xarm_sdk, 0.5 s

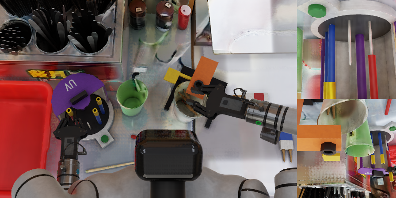R 261 -76 302, 37 87 -34, -92 39 0, 25. L 258 252 158, 98 3 -18, -3 100 0, 11. Camera -62 38 1220, 33 0 -95, -1 -100 0
right.set_servo_cartesian([261.0, -76.2, 301.8, -179.3, 70.1, -112.2])
right.set_gripper_position(325)
left.set_servo_cartesian([257.6, 252.0, 157.6, 179.3, 79.7, -178.7])
left.set_gripper_position(142)

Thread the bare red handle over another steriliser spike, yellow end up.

right.set_servo_cartesian([260.9, -76.0, 301.8, -179.4, 70.2, -112.3])
right.set_gripper_position(338)
left.set_servo_cartesian([257.6, 250.2, 148.8, 179.9, 79.9, -178.3])
left.set_gripper_position(0)
